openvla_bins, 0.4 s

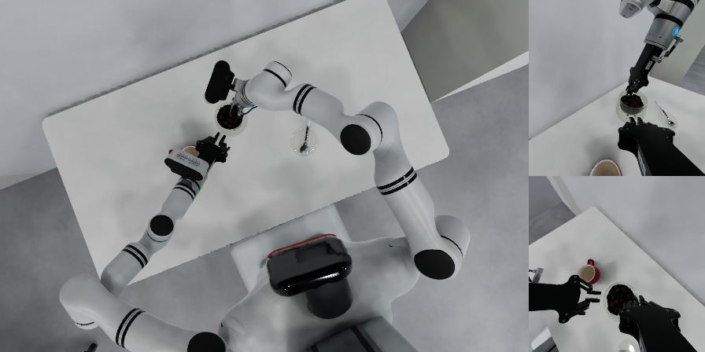R -80 -201 1102, -29 -6 96, 32 -95 3, 7. L -122 -104 1114, 33 -69 64, 90 43 -2, 11. Camera 1301, 0 -4 -100

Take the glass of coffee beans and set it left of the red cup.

128 129 128 128 128 128 77 128 128 128 128 128 128 0
